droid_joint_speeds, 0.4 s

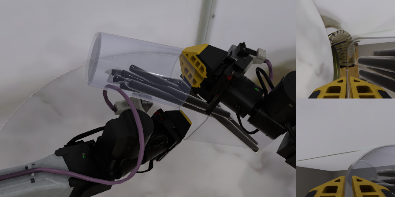R joints 50 48 41 18 5 105, 219 -68 389, 69 70 20, -6 33 -94, 8. L joints -68 76 47 9 -11 -80, 189 -69 224, 53 -78 -33, -1 -40 92, 2. Camera -183 52 897, 54 -7 -84, -13 -99 0

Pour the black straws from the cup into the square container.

[0.04, 0.01, -0.17, 0.37, 0.10, 0.04, 1.00, 0.00, 0.02, 0.09, -0.25, -0.02, 0.09, 1.00]
